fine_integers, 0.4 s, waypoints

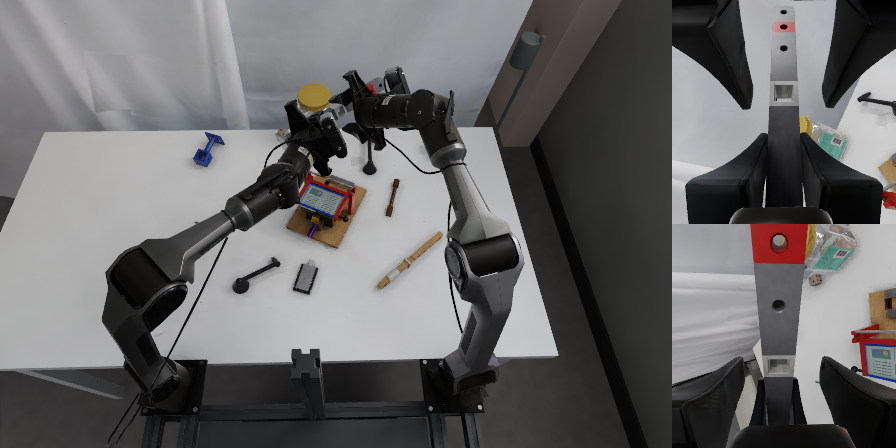R 478 -62 338, 54 63 -56, -37 -41 -83, 59. L 463 -17 325, 92 -28 -27, -37 -41 -83, 24. Camera -142 -38 951, 50 -1 -87, -1 -100 1
47830,-6213,33775,-20485,7738,-3986,5888,46293,-1665,32466,-17241,13670,-15560,2390

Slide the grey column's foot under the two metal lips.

49233,-5336,33383,-20298,7706,-4116,5954,46309,-1648,32485,-17255,13532,-15527,0
